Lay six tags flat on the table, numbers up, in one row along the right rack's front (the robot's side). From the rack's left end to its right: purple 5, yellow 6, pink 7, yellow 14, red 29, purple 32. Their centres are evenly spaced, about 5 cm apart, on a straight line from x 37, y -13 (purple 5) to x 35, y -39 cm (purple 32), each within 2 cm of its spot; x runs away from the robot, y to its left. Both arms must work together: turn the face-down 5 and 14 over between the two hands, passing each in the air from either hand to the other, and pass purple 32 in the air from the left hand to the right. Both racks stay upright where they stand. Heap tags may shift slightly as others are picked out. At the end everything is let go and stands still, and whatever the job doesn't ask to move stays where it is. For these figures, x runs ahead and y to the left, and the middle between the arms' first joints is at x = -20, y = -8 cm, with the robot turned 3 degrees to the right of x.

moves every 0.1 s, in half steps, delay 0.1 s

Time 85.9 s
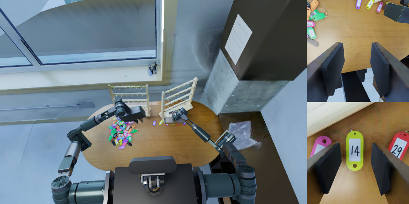C558 R529848419500594534600500500033e595775339 L466782388533594504594467508029e372747349

R556430471492496500500
R568430469492494500500
R570434467492494500500
R572438465492496500500
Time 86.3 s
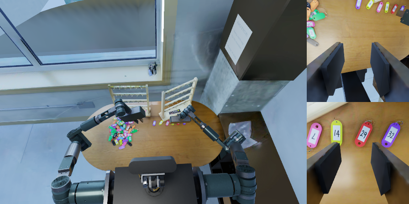C558 R540835412499596527600500504033e608773339 L466782388533594504594467508029e372747349

R574436466492496500500
R576438466492494500500
R576438464492494500500
R562454471492496498500
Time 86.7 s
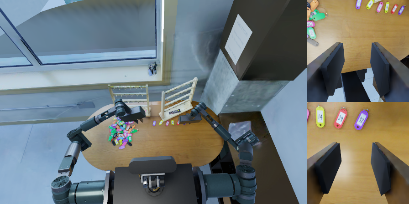C558 R555821403497598520600501509033e622768337 L466782388533594504594467508029e372747349

R549464480494496498500
R524482491
R508494500
hold
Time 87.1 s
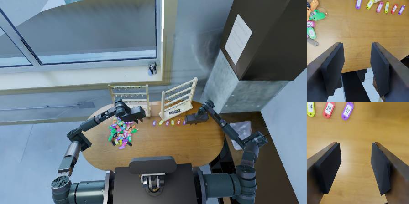C558 R564815399498599517599500511033e630764336 L466782388533594504594467508029e372747349

hold
hold
hold
hold
